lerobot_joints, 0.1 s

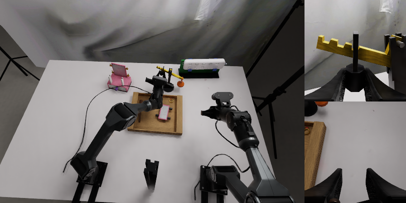R joints 3 57 -42 -1 42 1, 269 -280 214, 59 4 -81, 6 -100 -1, 30. L joints -35 146 -96 -42 -54 37, 546 -30 135, 99 -15 4, -14 -98 -17, 22. Camera -119 -6 930, 51 2 -86, 5 -100 0
{"right_j1.pos": 2.7, "right_j2.pos": 57.5, "right_j3.pos": -41.7, "right_j4.pos": -0.7, "right_j5.pos": 41.6, "right_j6.pos": 1.2, "right_grip.pos": 30, "left_j1.pos": -34.8, "left_j2.pos": 146.2, "left_j3.pos": -96.5, "left_j4.pos": -41.6, "left_j5.pos": -53.5, "left_j6.pos": 37.5, "left_grip.pos": 22}

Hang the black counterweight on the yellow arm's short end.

{"right_j1.pos": 2.7, "right_j2.pos": 57.5, "right_j3.pos": -41.7, "right_j4.pos": -0.7, "right_j5.pos": 41.6, "right_j6.pos": 1.2, "right_grip.pos": 31, "left_j1.pos": -34.7, "left_j2.pos": 146.6, "left_j3.pos": -96.4, "left_j4.pos": -40.9, "left_j5.pos": -53.7, "left_j6.pos": 37.1, "left_grip.pos": 0}
